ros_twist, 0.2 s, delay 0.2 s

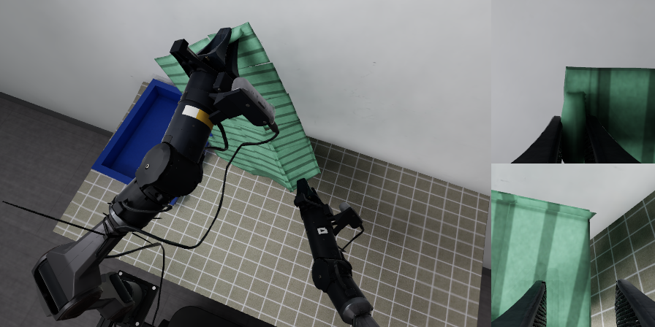R 388 -53 204, 85 42 -34, -2 -60 -80, 38. L 432 154 579, 99 2 11, 11 -54 -83, 12. Camera 98 3 953, 37 13 -92, 34 -94 0

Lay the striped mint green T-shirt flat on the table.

right_twist: {linear: {x: 0.010, y: 0.010, z: -0.006}, angular: {x: 0.00, y: 0.00, z: 0.00}}
right_gripper: {position: 0.038}
left_twist: {linear: {x: 0.000, y: 0.000, z: 0.000}, angular: {x: 0.00, y: 0.00, z: 0.00}}
left_gripper: {position: 0.000}
